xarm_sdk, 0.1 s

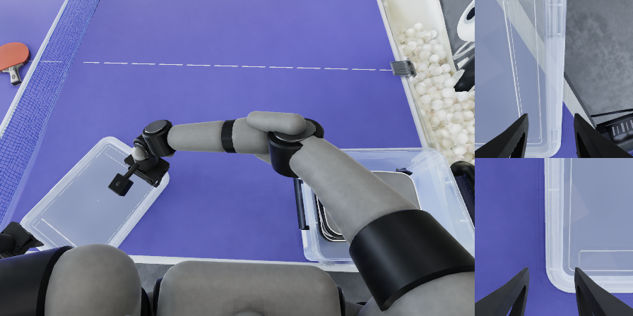R 286 277 89, -22 13 -97, 50 87 0, 40. L 80 550 88, 0 0 -100, -87 50 -1, 40. Camera 49 12 775, 42 2 -91, 4 -100 0
right.set_servo_cartesian([285.9, 276.9, 89.2, 179.8, -15.1, 150.1])
right.set_gripper_position(377)
left.set_servo_cartesian([80.5, 549.7, 87.9, -179.6, -0.1, -119.7])
left.set_gripper_position(376)

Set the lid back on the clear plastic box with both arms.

right.set_servo_cartesian([285.5, 276.6, 89.1, 179.9, -15.1, 150.3])
right.set_gripper_position(381)
left.set_servo_cartesian([79.7, 549.1, 85.8, -179.6, -0.3, -119.9])
left.set_gripper_position(380)
